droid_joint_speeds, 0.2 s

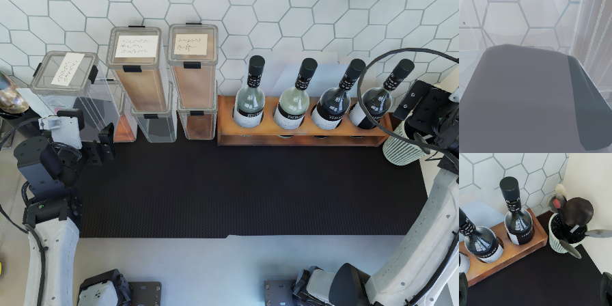R joints -30 85 120 -76 0 0, 299 -399 421, 66 -37 -65, -49 -87 0, 98. L joints 18 61 39 0 22 6, 358 285 232, 93 -8 -36, -6 -100 5, 92. Camera 5 -6 881, 41 -4 -91, -1 -100 4

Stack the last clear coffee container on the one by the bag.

[0.00, 0.00, 0.00, 0.00, 0.00, 0.00, 0.00, 0.02, -0.01, -0.02, -0.02, 0.07, 0.01, 0.30]
